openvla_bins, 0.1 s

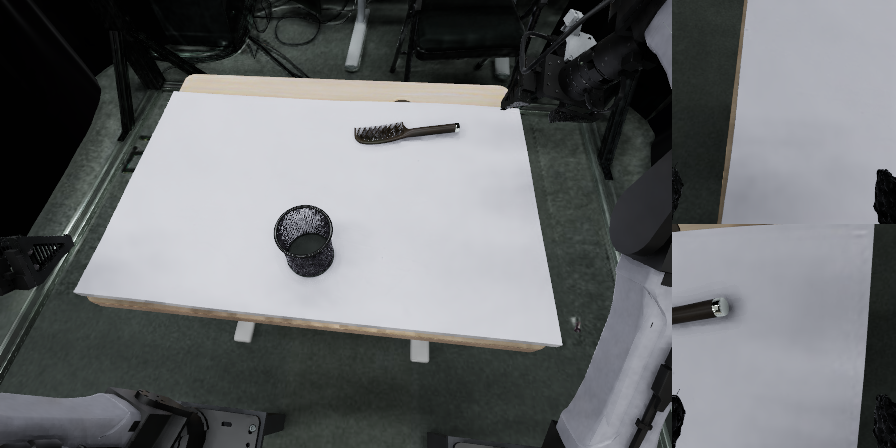R 333 -197 591, -19 12 98, 97 19 16, 92. L -433 29 508, 29 -35 89, 95 -3 -32, 94. Camera 563, -5 -47 -88

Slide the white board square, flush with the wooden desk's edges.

128 128 128 128 128 128 249 128 128 128 128 129 128 255
